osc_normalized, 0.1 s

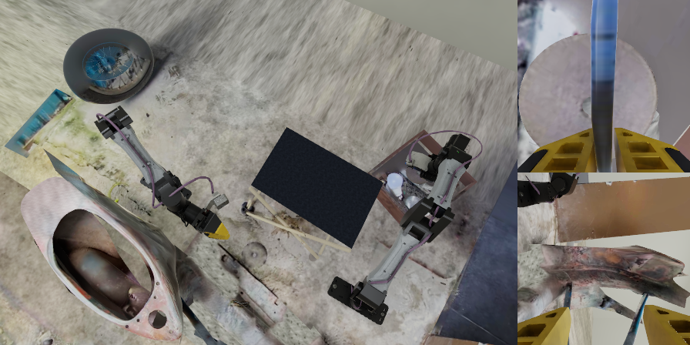R 64 -67 256, 1 100 0, 0 0 100, 49. L -544 429 43, -20 -3 -98, -98 -8 20, 11. Camera 175 113 1259, -31 -18 -93, -50 86 0

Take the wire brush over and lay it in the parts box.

[0.000, 0.000, 0.000, 0.000, 0.000, 0.000, -0.07, -0.002, 0.000, -0.001, 0.000, 0.000, 0.000, 0.24]
